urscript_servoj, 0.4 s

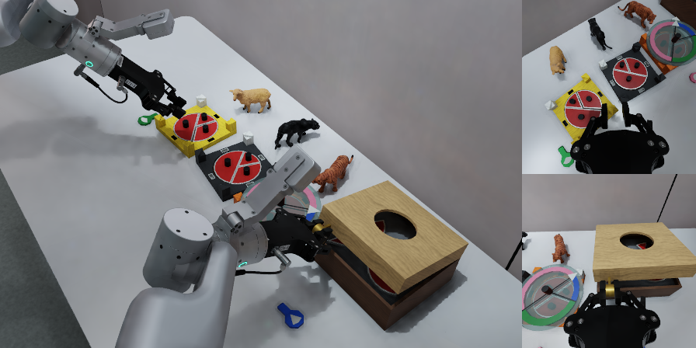R joints 31 39 -52 -105 70 22 -52, 559 -168 107, 88 2 -48, 2 -100 0, 12. L joints -29 52 31 -103 -57 54 -2, 525 198 121, 61 -39 -69, -54 -84 0, 22. Camera 203 -529 717, 41 58 -70, 82 -57 0
servoj([0.5474, 0.6771, -0.9026, -1.8341, 1.2216, 0.3826, -0.9145]) # right
rq_move(212) # right
servoj([-0.5085, 0.9057, 0.5492, -1.7953, -0.9942, 0.9417, -0.0340]) # left
rq_move(175) # left

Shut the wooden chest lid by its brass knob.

servoj([0.5205, 0.6736, -0.9265, -1.8088, 1.1970, 0.3498, -0.8980]) # right
rq_move(255) # right
rq_move(173) # left
